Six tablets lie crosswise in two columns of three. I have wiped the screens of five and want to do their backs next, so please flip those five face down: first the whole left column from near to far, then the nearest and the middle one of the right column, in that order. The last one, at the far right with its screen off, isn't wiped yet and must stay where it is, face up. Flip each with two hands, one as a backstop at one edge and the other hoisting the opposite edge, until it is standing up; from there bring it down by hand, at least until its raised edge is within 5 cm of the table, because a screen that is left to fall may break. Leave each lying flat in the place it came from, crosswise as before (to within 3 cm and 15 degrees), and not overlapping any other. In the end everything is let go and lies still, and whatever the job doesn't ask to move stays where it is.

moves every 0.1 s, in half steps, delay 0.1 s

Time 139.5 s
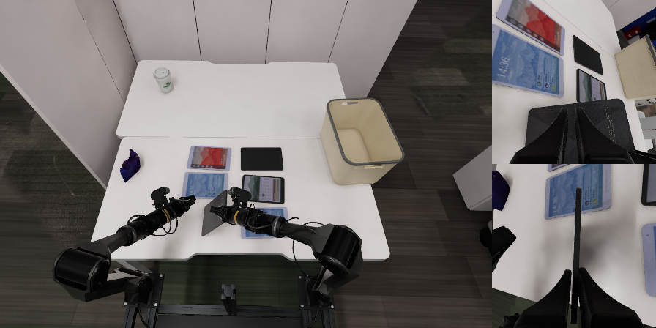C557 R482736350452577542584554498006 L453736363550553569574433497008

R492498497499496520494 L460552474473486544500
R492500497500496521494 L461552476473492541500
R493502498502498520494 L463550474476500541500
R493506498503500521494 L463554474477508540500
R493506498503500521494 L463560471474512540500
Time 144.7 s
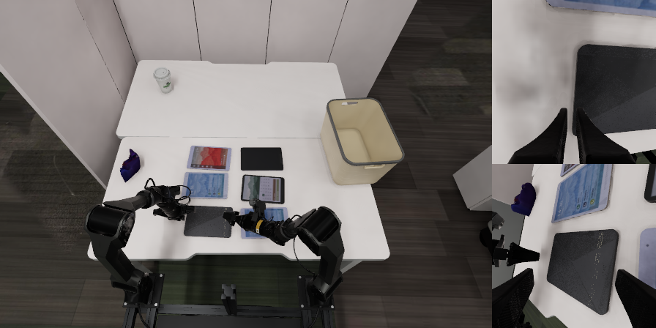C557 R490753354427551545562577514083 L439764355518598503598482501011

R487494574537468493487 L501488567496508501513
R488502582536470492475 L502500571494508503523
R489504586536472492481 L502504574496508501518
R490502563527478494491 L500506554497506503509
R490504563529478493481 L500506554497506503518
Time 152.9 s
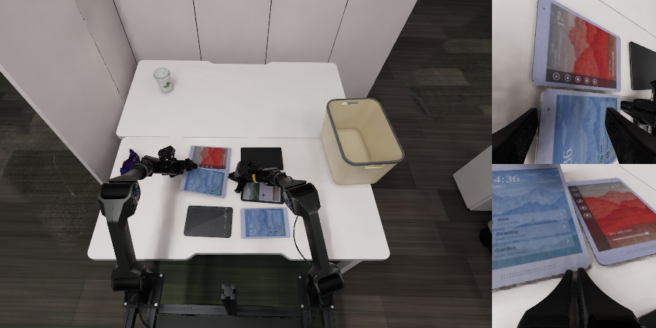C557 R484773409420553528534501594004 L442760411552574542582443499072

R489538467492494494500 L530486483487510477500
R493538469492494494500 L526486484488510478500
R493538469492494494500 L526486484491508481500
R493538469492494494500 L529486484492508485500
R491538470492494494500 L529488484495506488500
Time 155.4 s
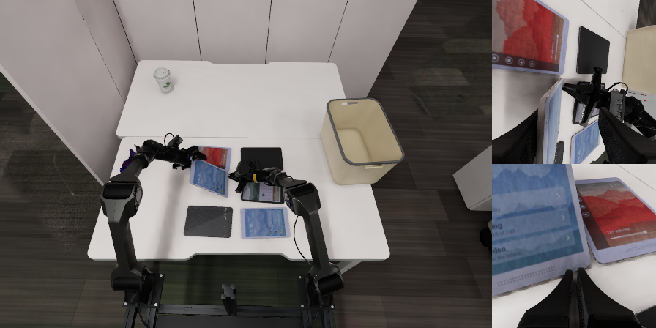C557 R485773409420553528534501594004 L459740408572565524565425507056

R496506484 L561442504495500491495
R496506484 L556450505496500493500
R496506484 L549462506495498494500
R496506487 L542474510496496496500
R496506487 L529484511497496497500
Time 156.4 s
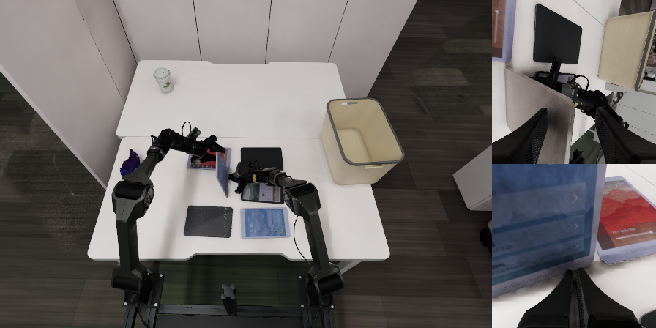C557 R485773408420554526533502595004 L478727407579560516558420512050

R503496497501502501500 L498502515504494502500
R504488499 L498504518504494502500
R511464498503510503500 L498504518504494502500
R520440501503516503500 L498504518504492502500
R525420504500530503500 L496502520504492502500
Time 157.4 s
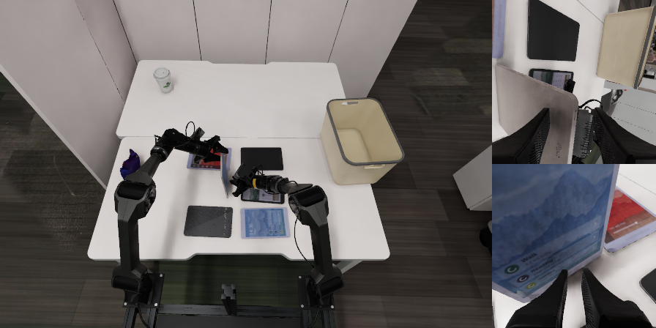C557 R488760398429558540554509584014 L482727407579559514558420512046

R520404492498542504513 L486504521504492502500
R519410491498540504507 L488502519504492502500
R516404488497540506514 L489502515503494503500
R518404484496540504513 L492502510
R519414488496536504507 L494502505
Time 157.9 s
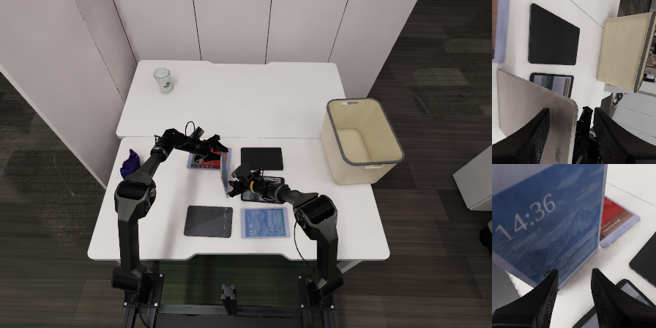C557 R490748391441562551571510570036 L481727408578560517558420512046

R516410485497540506513 L496502501
R518406481495544507513
R516422488497536506507
R516422494498540507509
R514422498498544507509
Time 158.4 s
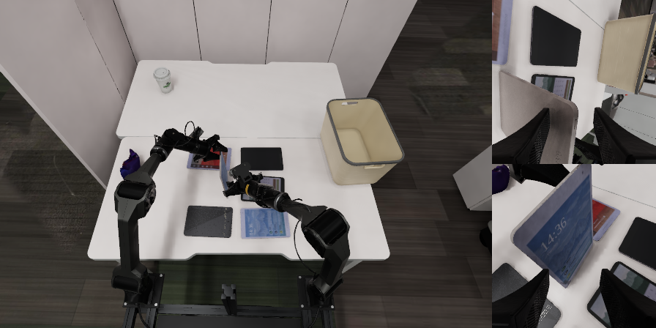C557 R491736384454566560584512552054 L481727409578560517559420512046

R504416504493552507510
R494410514490554507506
R479418516485550508508
R473436512484544506505
R474454510486534502500
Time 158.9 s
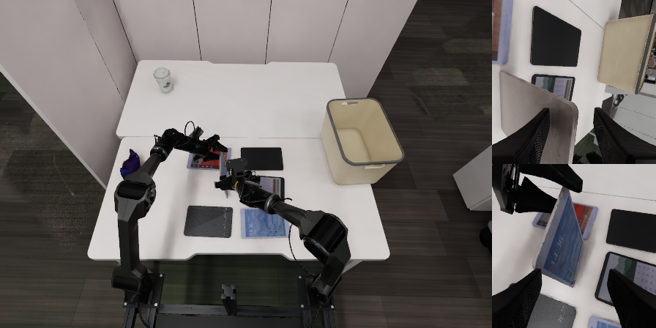C557 R488725383473570566596515523069 L481727409578560517559420512046

R476464509489526502500
R480470510493522504500
R483470511495520507500
R485470511497518506500
R487470509498516507500
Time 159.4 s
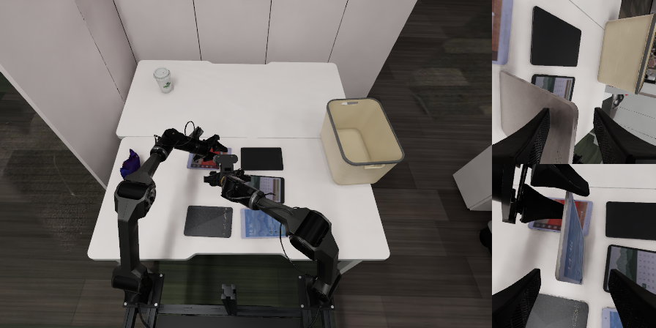C557 R483723383485575564599513509070 L481727409578560517559420512046

R487470509498514507500
R487470509497514508500
R490470509497512508500
R495472510498510507500
R500472508500508508500
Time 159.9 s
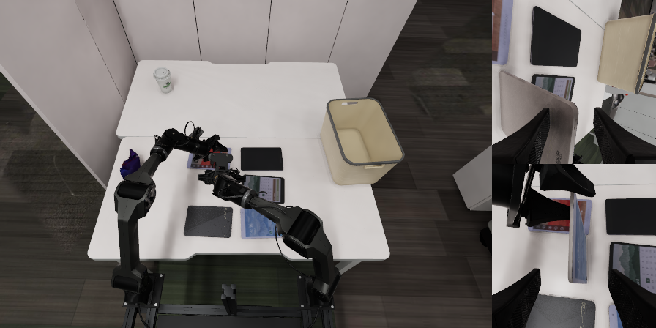C557 R479723383489577563599512503070 L481727409578560517559420512046

R502474509500506508500
R502474509500506508500
R502472509501506507500
R502472511501506507500
R504476510501504507500
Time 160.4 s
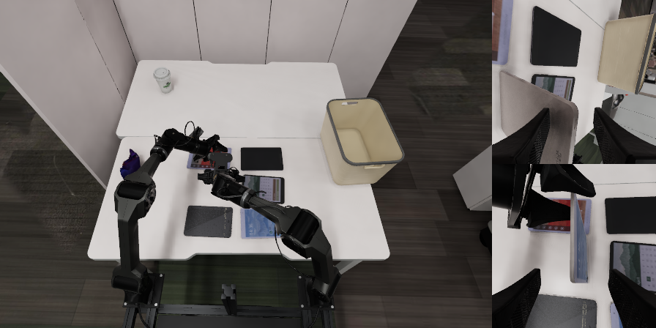C557 R479722383489577563599513501070 L481727409578560517559420512046

R503484506
R504492504
R504490504
R504490504
R501492501
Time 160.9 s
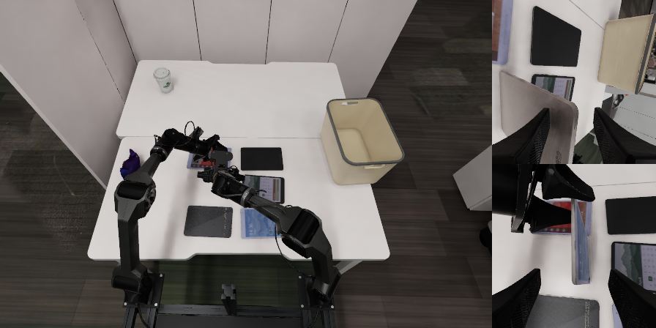C557 R479720383488577563599515500070 L481727409578560517559420512046

hold
hold
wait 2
R500522521500496500500
R502544541500494500500
R502550544500494500500
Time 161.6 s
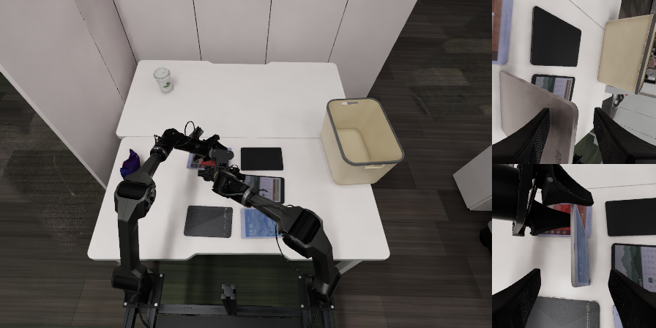C557 R479720385487576564599517500070 L481727409578560517559420512046

R503558538499492496492
R501560531497492494492
R498548521499492496481
R498536513497494497484
R497528503497496497470
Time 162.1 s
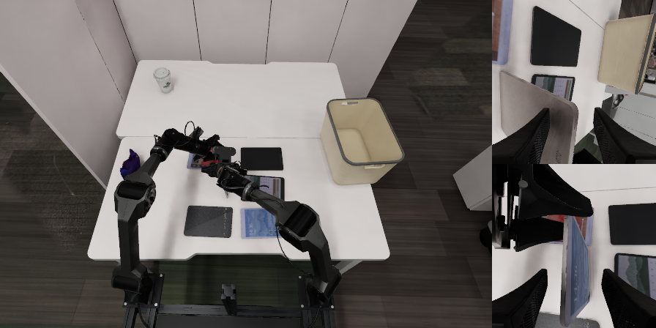C557 R480727393485576564598517503052 L481727409578560517559420512046

R497522500499496496477
R497520500499496496468 L493498501
R499518499497498497479 L486498499500500503500
R499516499497498500486 L458496498498498507478
R497512497497498503491 L432492497498498510478
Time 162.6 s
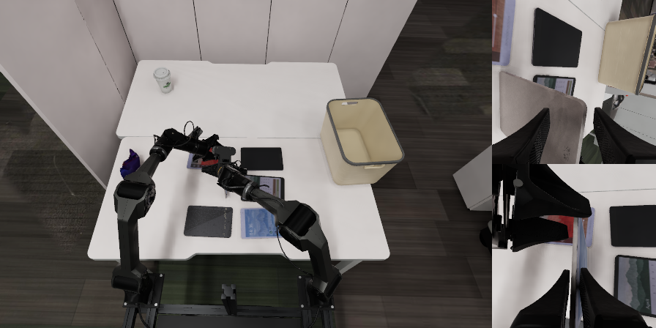C557 R480727393484575564599517504009 L479727409577561518560421512041

R494510497497500506491 L424488497497498511489
R497510497495502513494 L408500492496496517486
R497506497496500517494 L411500486498494518487
R494506497496500520494 L424496485499496517493
R490510495495500524494 L430510480499500520500
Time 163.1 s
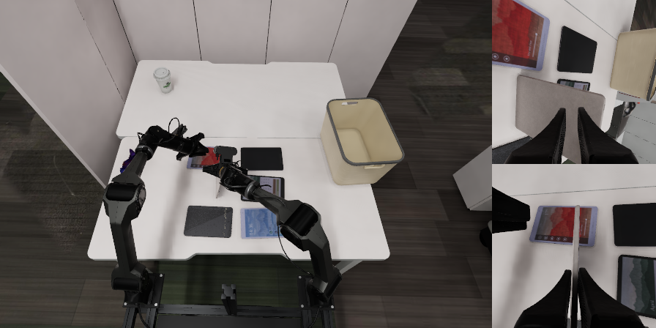C557 R480728394480575563598522505006 L462726410570568522567427514013

R489512494493500531494 L432528473496502522500
R489512494493500528494 L442534472495504521500
R490514495493500531494 L445544469495506521495
R489516494493498531494 L446552468495506521495
R489518494494498532494 L445560466493506522500
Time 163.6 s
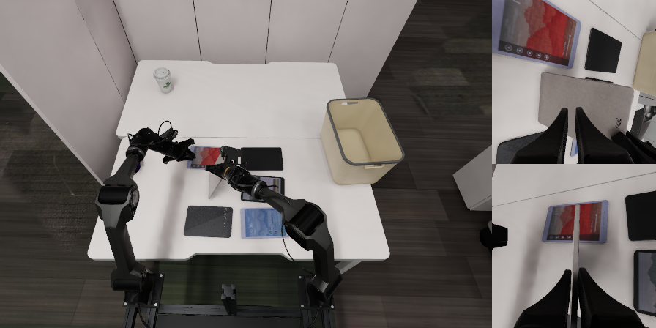C557 R479730394467573560592538503006 L450732405560578520576437515007

R490512495495498524494 L460544477495504515500
R490512495498500521494 L461546478498502518500
R490514495500500521494 L460552480498502521500
R490516495502500526494 L453566475499500525500
R493512495500502521494 L463550483499500520500
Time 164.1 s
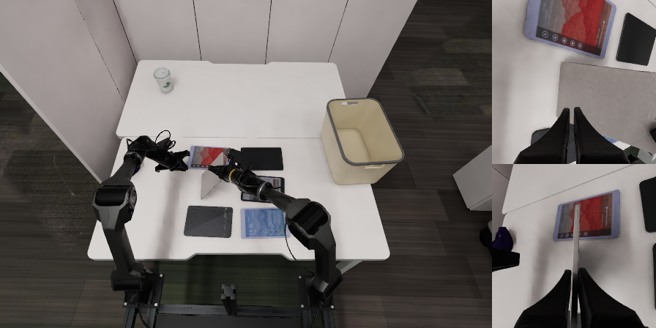C557 R478733393456568559584554502006 L441743399550586514584448514005

R492514497500502521494 L465552483501500518500
R492518497499502525494 L465556483500502521500
R490522498500500530494 L460570480500502524500
R490514498502498523494 L470552484501500518500
R487532498502498528494 L472558487500502521496
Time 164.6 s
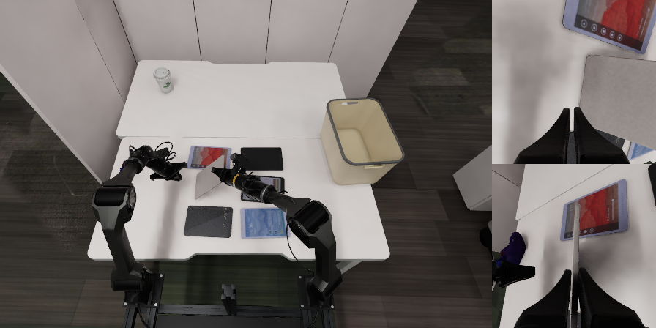C557 R478737393447561560575566499006 L433755394537592513591461514005

R485554498501498537494 L475568488499504525500
R487548498501498534494 L481558491498504521500
R492550497501502531494 L502562493499510520500
R493554495501506531494 L519566497500514521500
R495546491502504526514 L524560500500514521500
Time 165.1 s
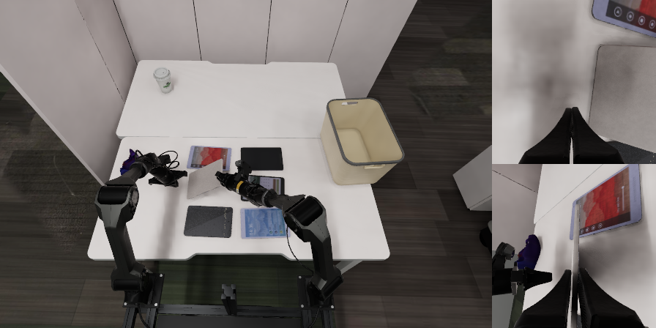C557 R476745393436547560559581500006 L429765392524596513596474509000

R498534489501502518511 L523550498499508517500
R493522493502500511527 L514534498498502510500
R486502502504500513519 L507522499497498506500
R481500506504500513530 L503516497
R481504506504500510521 L503512497
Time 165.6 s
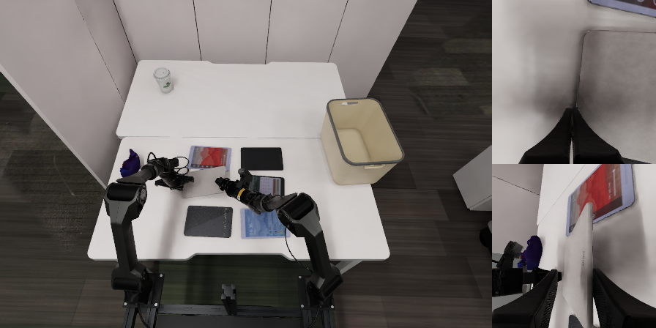C557 R475753391433542561552586498040 L432772392516598512598483504000

R478506506506500503531 L504508499
R478508506506500495521 L504508499
R476510503506498486527 L504508499
R476514500505498479518 L503506500
R485510498505498482511 L503506500
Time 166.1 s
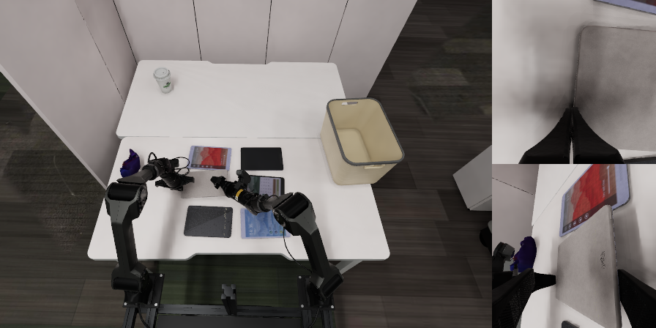C557 R474758393436545562555583497088 L432772391516598511598483505000

R496504498505498487500 L503506500
R516498499504498496500 L503504500
R528494501 L500504500
R526492498 L500504500
R527484503506498503500
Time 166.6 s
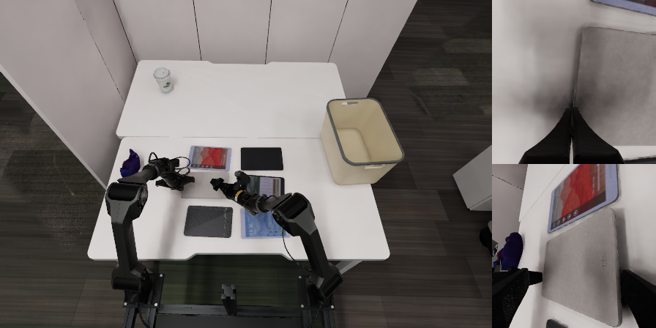C557 R476761392439550561562578497095 L433772392516598512599484505000

R521480502506498503500 L497502497
R524488500 L497500497
R520496498
R517484498 L490490498
R516472496 L485482498
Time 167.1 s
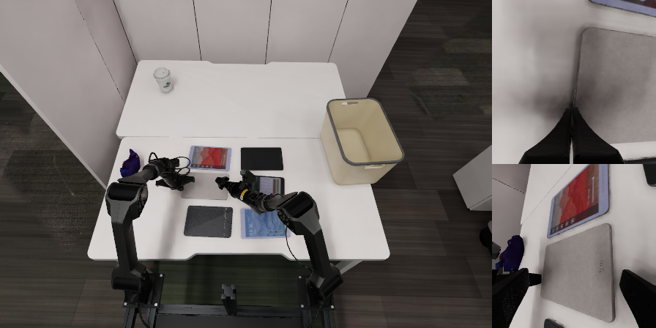C557 R481759393439549562561579498095 L433772392516598512599484505000

R511474498 L486482497
R507486496 L490484498
R506500495 L492484500
R505504493 L494484500
R503504494 L494484500
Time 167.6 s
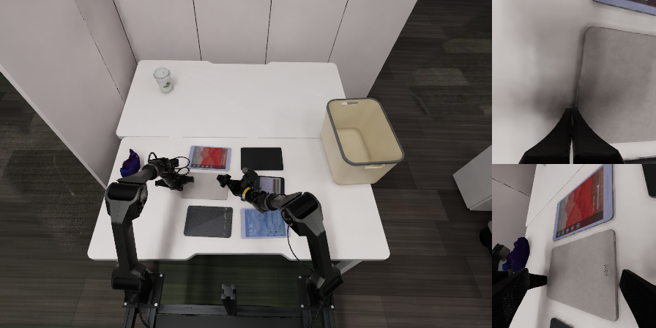C557 R482755393438547563560580500095 L432772392516598511599484505000

R503502494 L494484500
R502502496 L496484501
L497484503
L498486504
L501492504
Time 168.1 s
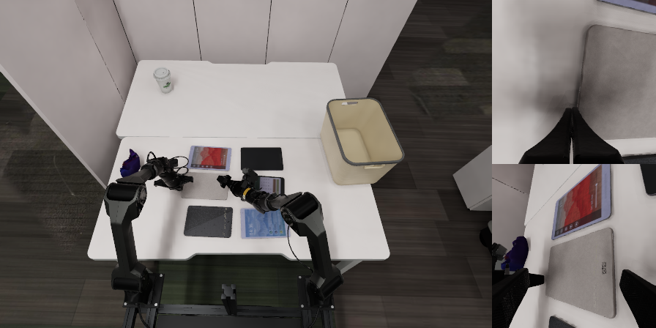C557 R483756393438548562561579499095 L431771391516598510599484505000

L500496503
hold
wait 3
R501488510512490495493 L502478511503504500514
R503478519520478490493 L506456522504506499507
R504474531530470486487 L507450531504508499506
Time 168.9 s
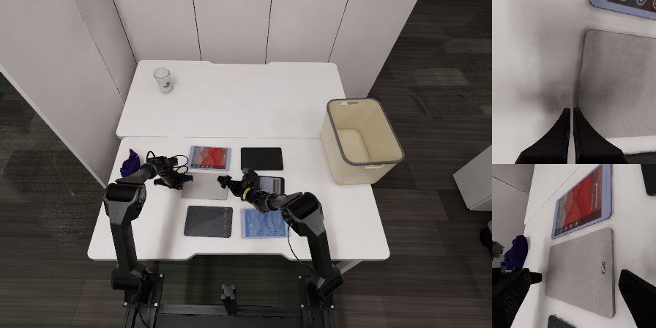C557 R483756393437548561562578502090 L432769392516598512599484504006

R501470540536468483490 L507454534504510499500
R498476548536468483479 L510474537504510499513
R499492550536466480484 L510490540501510499511
R502508555535468479472 L512504546500510500518
R504514558534468477479 L513512550499510499513
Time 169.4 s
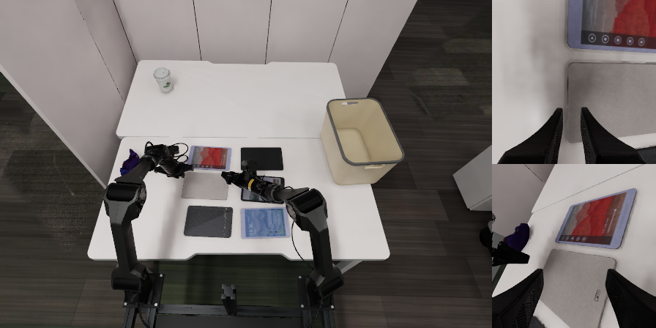C557 R485752401430544557567567531059 L433760402518597516598483496022

R504516561534468477469 L515514552499510499519
R504518564535470476479 L515512554501510499513
R503522560535470476475 L515512552501510499516
R503524557534470475484 L515512549501510499511
R502526550532468473490 L514514542501510499509
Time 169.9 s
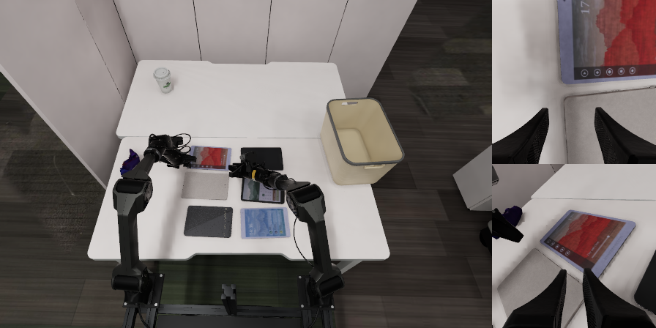C557 R487756414426544552568545558012 L435760414520597517598482489051

R502528544532468470500 L512514537500510500500
R501530534528470472500 L513524529500508500500
R500532527525474474500 L512530522497508500500
R501528518519480480500 L509532513497506500500
R501524516516486482500 L508532506497506500500
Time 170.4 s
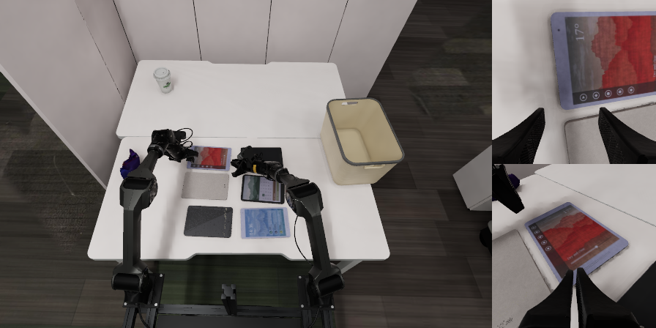C557 R487761421425549545560519578003 L437762422521596519597482483057

R499520511513488485500 L508530503
R501520513512490486500 L508530503
R502520511510492488500 L508530503500504500500
R502520511510492488500 L510530505
R504520513510494488500 L508528506
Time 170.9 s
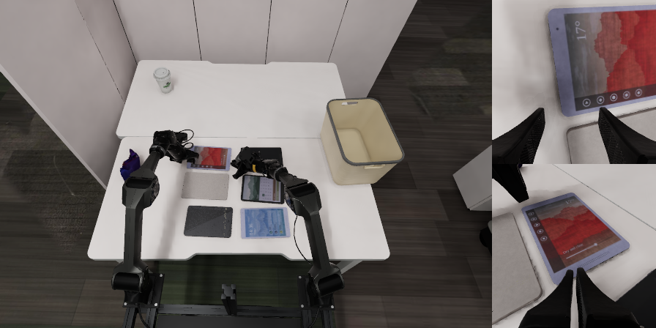C557 R487765422426552543554508584002 L437766423521596517597483481057

R502514511508496490500 L508524506
R502510509504498496500 L508516506
R501506507 L508512506
R501504507 L510510505
R501504507 L510512505
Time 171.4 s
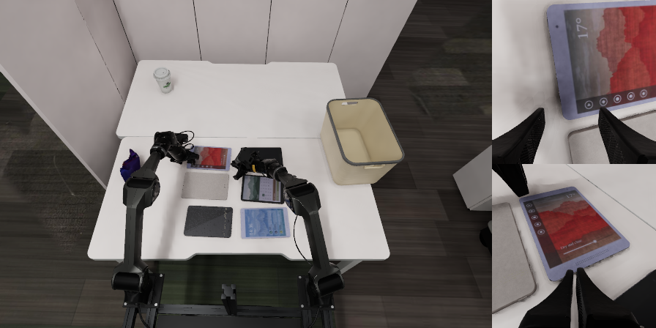C557 R488767423427554542552503586002 L437768423521596516596483480057

R500502506 L510512505
R501502504 L508510503
L507506502
L504502502
hold
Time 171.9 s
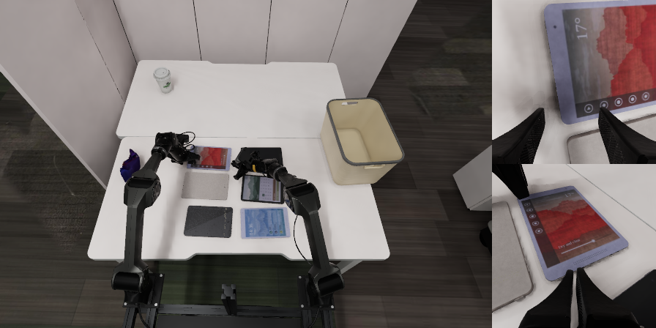C557 R488767424427554543552502586002 L437769423521596517596483480057

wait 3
R497504506 L508500509
R498510510 L513502518
R497522508 L512508513497500500500
R497530503497500497500 L506516497492500500500
R499532499 L501522489490500501500
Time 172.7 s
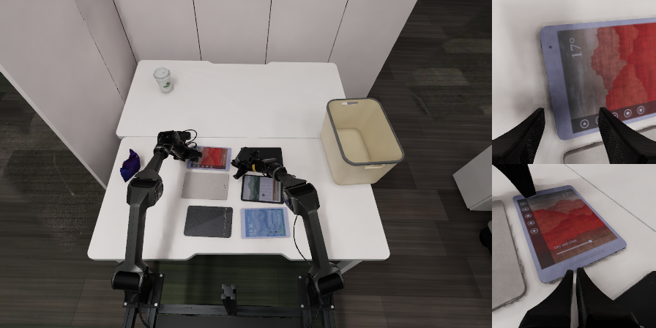C557 R488769425427553543552502586002 L440769428522596520596483479057

R497528497 L499522487490500501500
R496524498 L502520490493498501500
R494520500 L505516490493498501500
R494516500 L509514492493500501500
R493518498 L510516491493500501500
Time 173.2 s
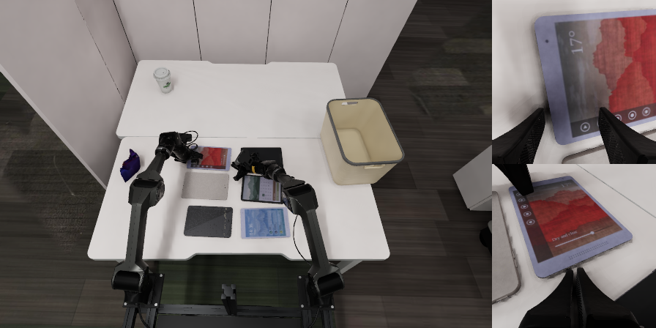C557 R487773426427554543552502586002 L440772427522596517596482479057

R490526492497498497500 L520516487493500501500
R486534488494498497500 L530518483492502500500
R470530476494494497500 L549520477492504497500
R455528463493490498500 L566522472490508495500
R433520447492484500500 L588518466489512491500
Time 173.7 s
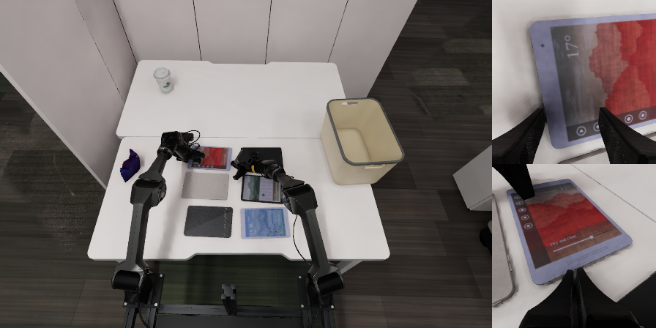C557 R487773427427553543552501585002 L442772428522596518596482480058

R410512431491478502500 L609512460489516488500
R408512429493478504500 L611512458489518488500
R411514430493478504500 L611492464495518488500
R410514428494478503500 L615472471501518489500
R410514428493478504500 L616462470510518488504
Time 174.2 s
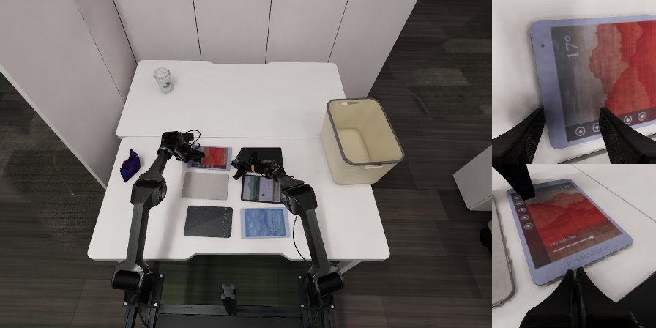C557 R487773427427553543552502585002 L442772428522596518596482481059

R411514430493478504500 L616452467518518487500
R413514428493478504500 L613450467530520489507
R413514428494476503500 L608448469537522490505
R413514428494476503500 L606454468543524491507
R411516427493476504500 L603462468544524492505
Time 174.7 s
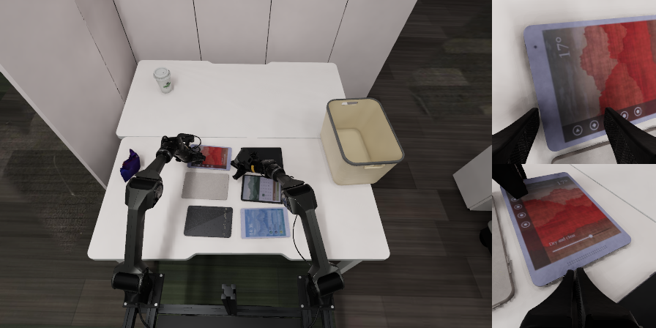C557 R487773427427553544553502585002 L444768427521592532596487475070

R413516428493476504500 L606470465543526491508
R413516428493476504500 L609478460541528492506
R413514428493476504500 L612484454530530489506
R411514427493476504500 L615490451520530487500
R413516428494476503500 L620488450501526477500
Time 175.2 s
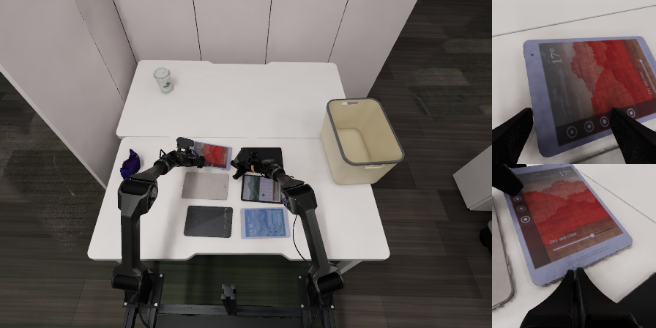C557 R487773427427553544553502585001 L446764428525577559595493469083

R413516428494476503500 L623486450487520465500
R415516428494476503500 L618486451478514458493
R415518428491478502500 L614486453472510455493
R417518430491478502500 L612486454467514452492
R418518431491478502500 L611486453463518450495
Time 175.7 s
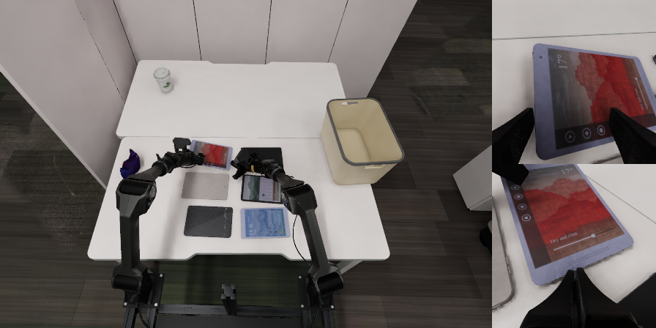C557 R487773427427553544553502585001 L446762430529572563596480479079

R426520434493480501500 L598490451461524449495
R435524440494482500500 L589496449460528450500
R446528447493484498500 L572496451462530453495
R455530451493486498500 L560496456464528457500
R460532453493488498500 L556496457470526465500
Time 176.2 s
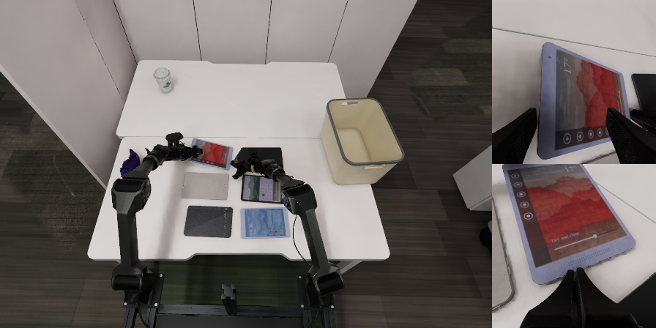C557 R487773427427553544553502585001 L445759432546570555587454486073

R467534457493488495500 L551496461476524471500
R471536459493490495500 L545496464478522476500
R473536462492490497500 L543494467481520479500
R478538464493492495500 L540492469484518482500
R480538464492492494500 L537492472487516485500
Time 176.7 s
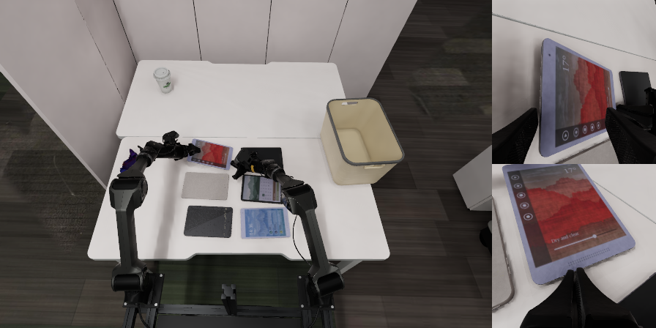C557 R487773427427553544553502585001 L444758432557568546580441488072

R483540467492492494500 L532492476488514487500
R487540468492494494500 L528490477489514485500
R489542470492494494500 L524490478491514487500
R489542470492494494500 L526490479491512490500
R489540470490494495500 L528490480492510491500
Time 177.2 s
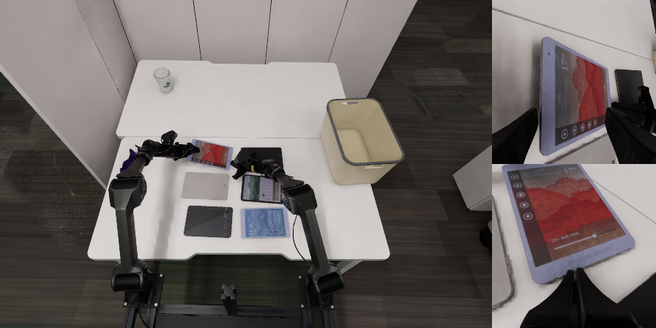C557 R487773427428553544553501585001 L444758432562566543576436488072

R489540470492494494500 L528490480493510493500
R487540468492494494500 L528492480495510494500
R486540470492494497500 L528492480495510494500
R486538470493494495500 L528492480495510494500
R487536471493496495500 L526492481496510496500
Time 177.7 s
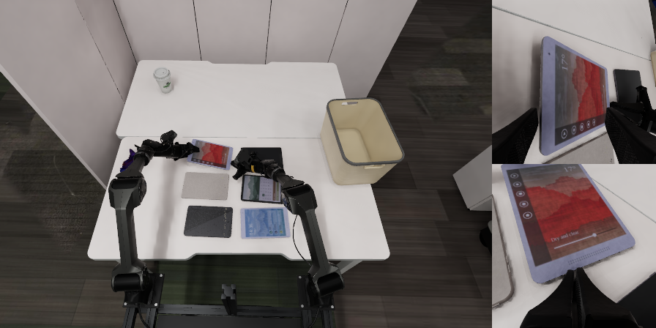C557 R487773427428553544552501585001 L444758432562566542575435489071

R487538471492496497500 L525494483496510496500
R487538471492496497500 L525494486497508497500
R487536471490494495500 L523494487497506497500
R487538471490494495500 L523496487497506497500
R487536471492496497500 L525496488497506497500
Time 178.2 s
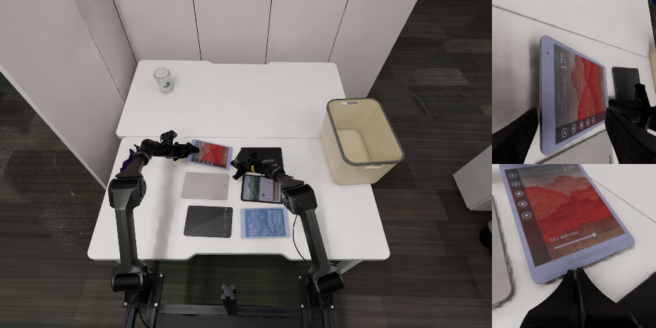C557 R487773427428553544553502585001 L444757431563566541575435488071

R487536471493494495500 L522496488497506497500
R487538471493494495500 L522496488497506497500
R491530476493496495500 L517482489495504483500
R494524478494496497500 L513470494494502470500
R494520481494498497500 L514456495495500459495
R495516483 L517452498494498454495
